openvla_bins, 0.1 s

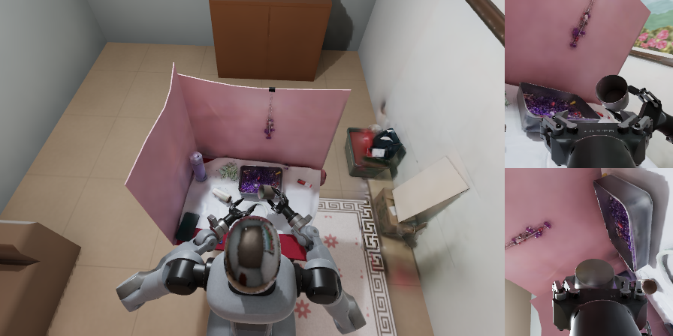R 88 127 1386, -61 -65 44, -36 73 58, 71. L -13 172 1386, 69 -56 46, 67 24 -71, 96. Camera 1381, 0 -55 -83

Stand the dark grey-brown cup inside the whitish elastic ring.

123 128 129 124 122 131 76 129 126 125 129 134 121 242
